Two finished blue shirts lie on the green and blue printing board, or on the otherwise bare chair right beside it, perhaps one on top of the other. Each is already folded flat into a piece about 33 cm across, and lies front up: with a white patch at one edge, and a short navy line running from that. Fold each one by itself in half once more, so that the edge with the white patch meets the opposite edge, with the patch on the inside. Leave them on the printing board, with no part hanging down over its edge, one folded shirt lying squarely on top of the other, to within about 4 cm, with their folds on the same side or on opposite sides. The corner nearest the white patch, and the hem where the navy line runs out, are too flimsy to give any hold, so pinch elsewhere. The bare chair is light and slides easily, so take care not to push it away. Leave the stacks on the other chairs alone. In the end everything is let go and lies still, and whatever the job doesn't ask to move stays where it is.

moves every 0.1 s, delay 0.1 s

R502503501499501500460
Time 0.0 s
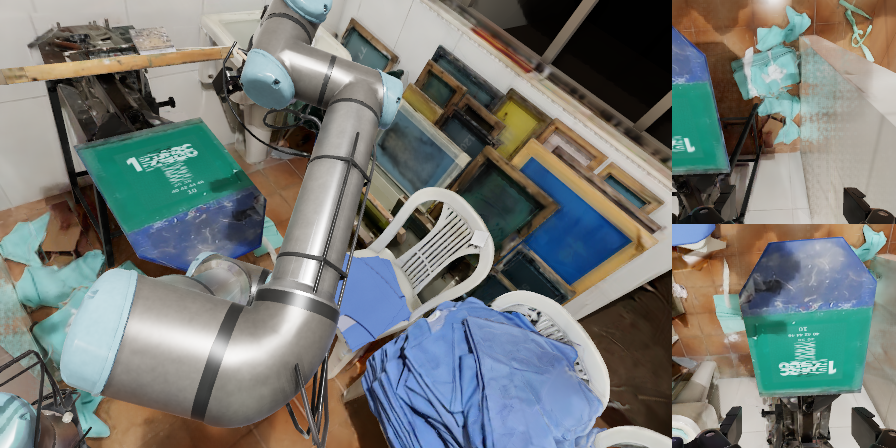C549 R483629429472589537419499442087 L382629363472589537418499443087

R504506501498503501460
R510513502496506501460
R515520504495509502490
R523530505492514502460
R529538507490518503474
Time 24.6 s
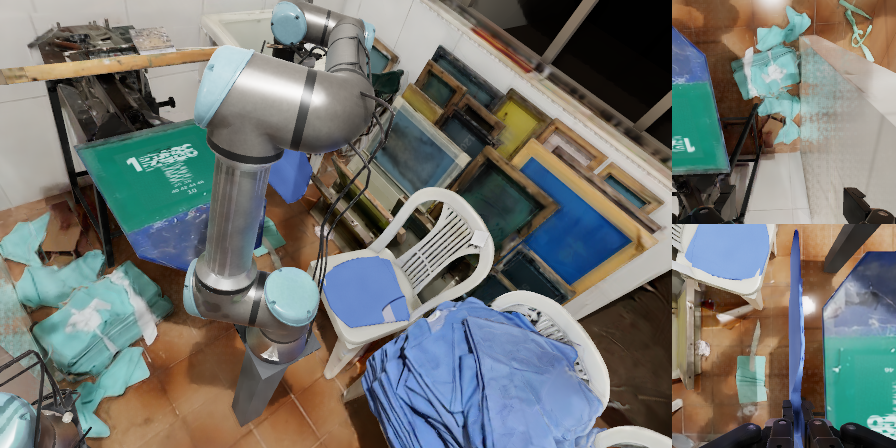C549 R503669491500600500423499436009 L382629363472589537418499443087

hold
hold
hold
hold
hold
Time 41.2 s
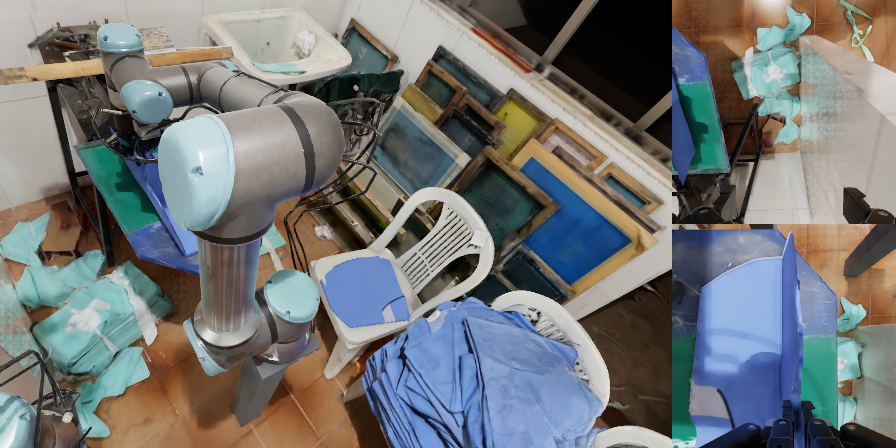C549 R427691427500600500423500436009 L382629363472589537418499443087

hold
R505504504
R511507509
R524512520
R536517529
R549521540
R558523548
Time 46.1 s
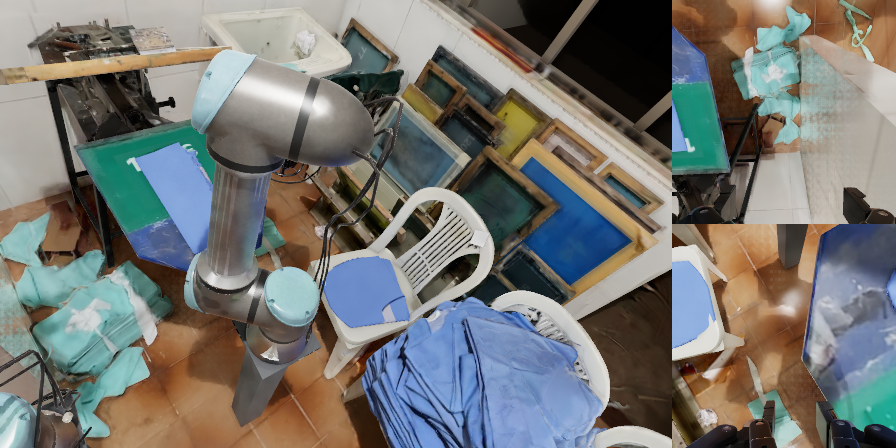C549 R516715463500600500400500490037 L382629363472589537418499443087

R602528512500535500500
R597541513500535500500
R594550514500535500500
R589561515500534500500
R586569515500534500500
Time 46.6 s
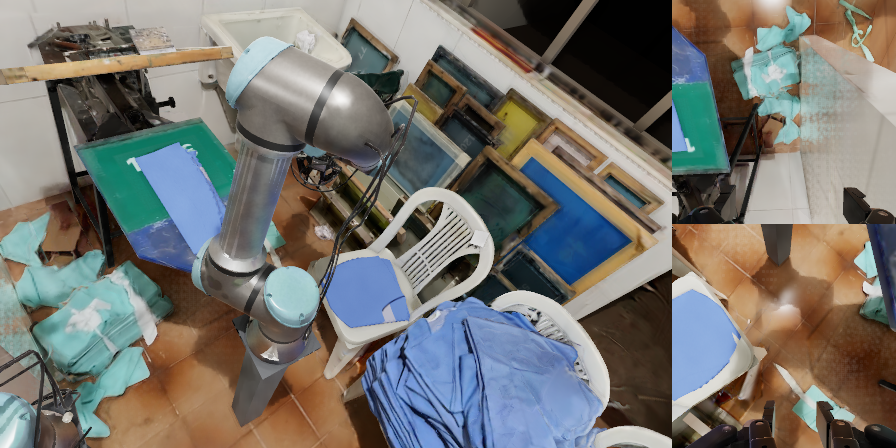C549 R545726467500600500404500527037 L382629363472589537418499443087

R584575515500533500500
R583578515500533500500
R582580515500533500500
R582581515500534500500
R581581515500534500500
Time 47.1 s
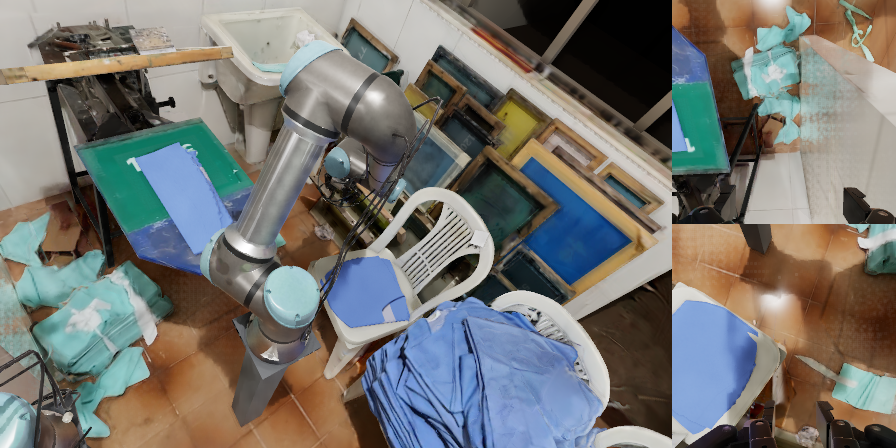C549 R570748472500600500419500558037 L382629363472589537418499443087

R581582515500534500500
R580581514500533500500
R579580514500533500500
R574575513500530500500
R568569512500528500500
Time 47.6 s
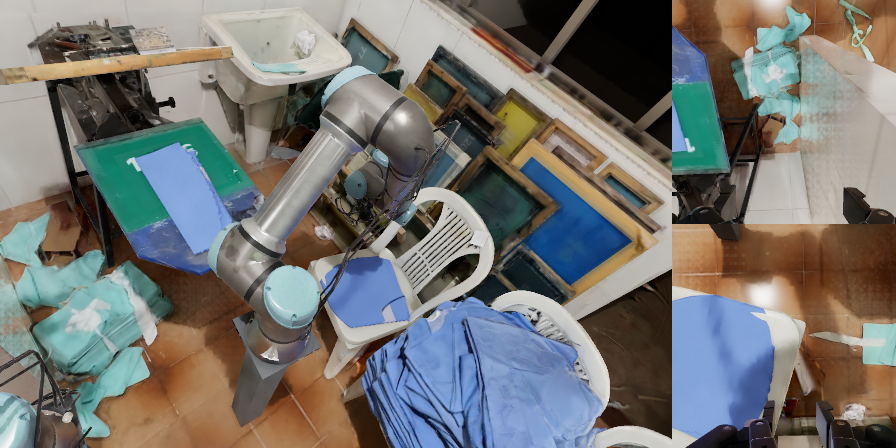C549 R594772477500600500443500582037 L382629363472589537418499443087

R558559510500524500500
R549551508500520500500
R538539506500515500500
R528530504500512500500
R518520503500508500500
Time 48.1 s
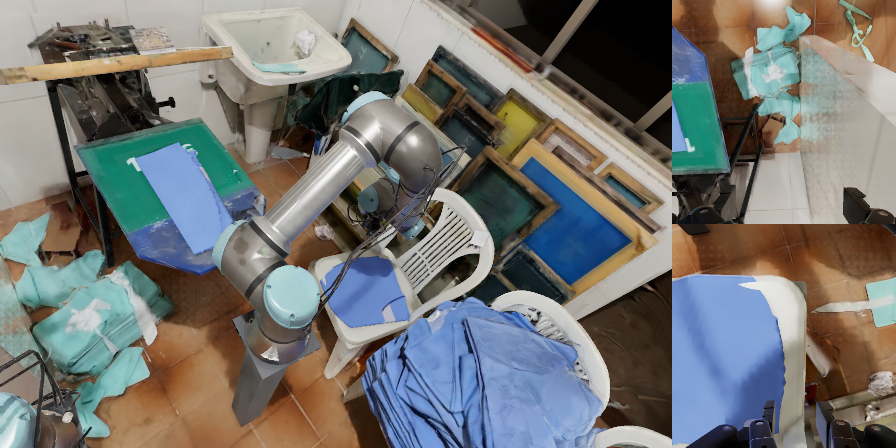C549 R610787479500600500463500593037 L382629363472589537418499443087

R511512501500505500500
R506507500
R503504499
R502503499
R501503499
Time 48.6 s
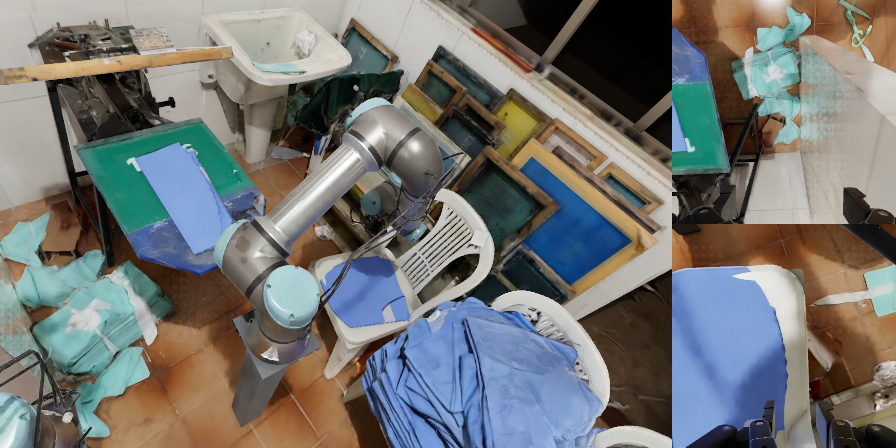C549 R612790480500600500466500594037 L382629363472589537418499443087

R501502499
hold
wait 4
R500505501
R500511501
R500526501
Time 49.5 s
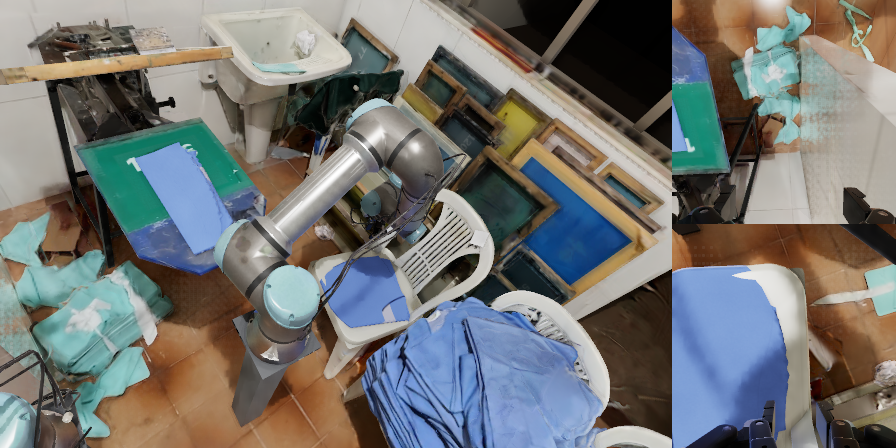C549 R612791480500600500467500594037 L382629363472589537418499443087

R500540501
R501557501
R501569501
R501577501
R501581501
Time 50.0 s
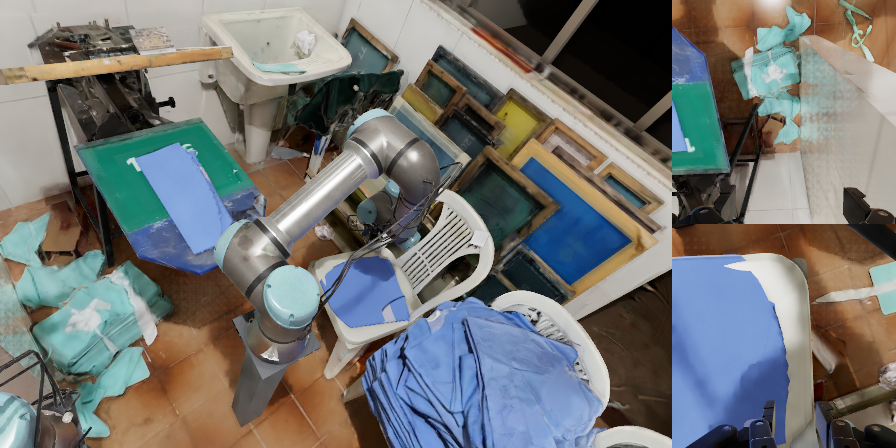C549 R613804480500600500467500594037 L382629363472589537418499443087

R500578500
R500574500
R500563500
R500553500
R500539500
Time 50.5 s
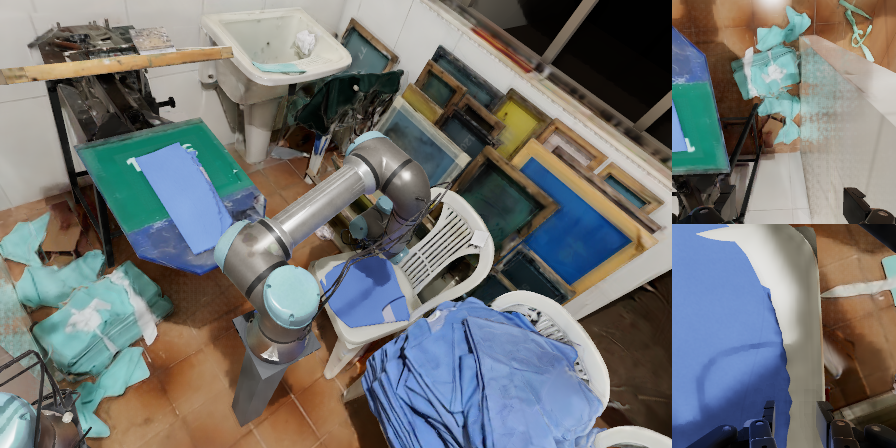C549 R613826480500600500467500594037 L382629363472589537418499443087

R500528500
R500519500
R500512500
R500507500
R500504500
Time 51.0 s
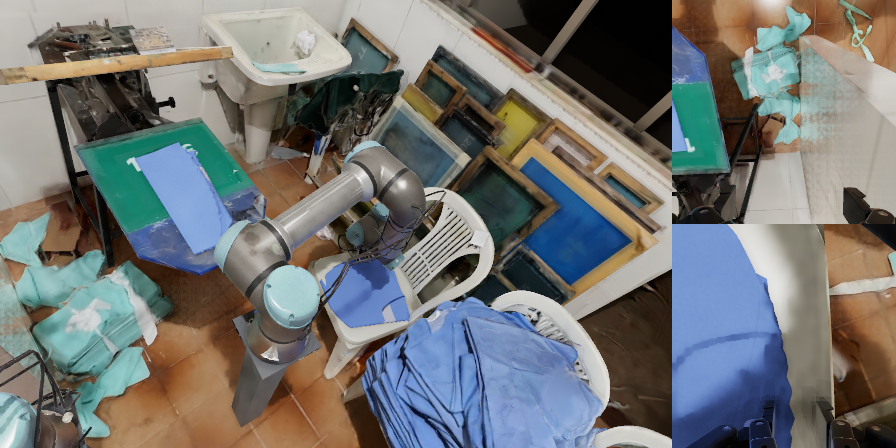C549 R613835480500600500467500594037 L382629363472589537418499443087

R500502500
hold
hold
hold
hold
R500499500500501500463
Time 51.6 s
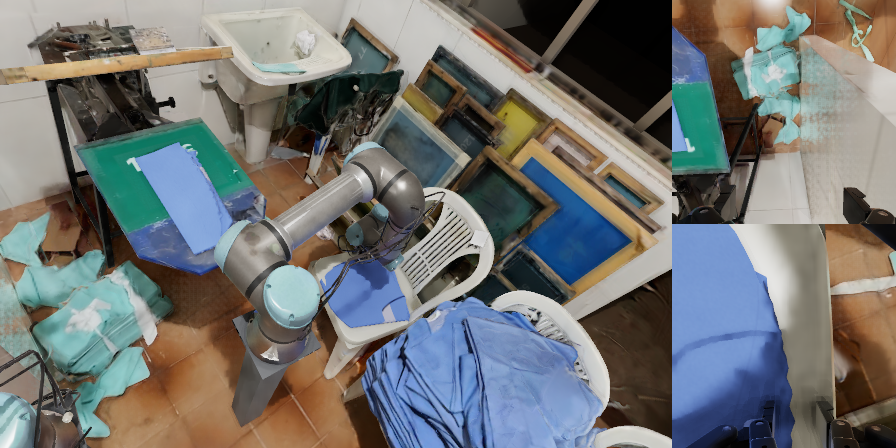C549 R613836480500600500467500594037 L382629363472589537418499443087

R500499500500501500463
R500499500500501500463
hold
R500499500500500500473
R500499500500500500487
